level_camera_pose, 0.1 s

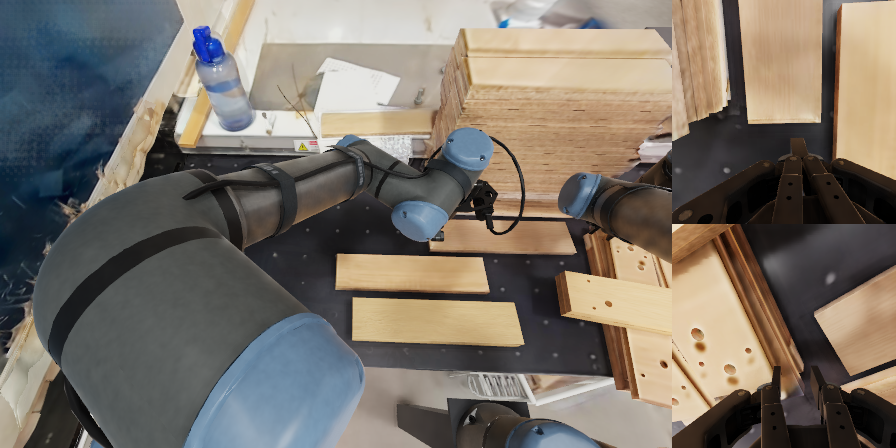R 644 673 346, 21 98 6, -82 15 56, 30. L 220 673 357, 5 100 5, -4 6 -100, 0. Camera 742, -1 87 49, 100 1 0
R661668336521598506418515556030 L555668339505600505496506400000

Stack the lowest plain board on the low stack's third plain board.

R660668336516598507429507571000 L555668339506600507496508400000
